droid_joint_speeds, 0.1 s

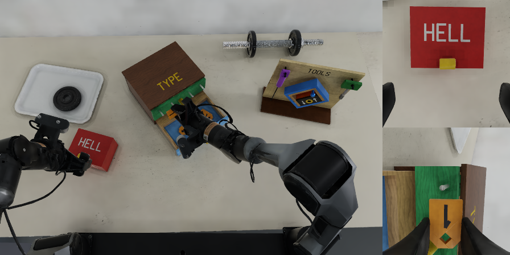R joints 40 109 -45 -11 -36 -78, 359 21 115, 64 65 -42, 35 24 91, 29. L joints 8 66 -40 -9 55 30, 219 303 156, 25 -8 -97, -30 -95 0, 104. Camera -1 -4 865, 38 -2 -92, -3 -100 1

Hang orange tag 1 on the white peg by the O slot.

[-0.01, 0.09, -0.08, -0.01, -0.02, 0.00, 0.82, 0.00, 0.00, 0.00, 0.00, 0.00, 0.00, 0.00]
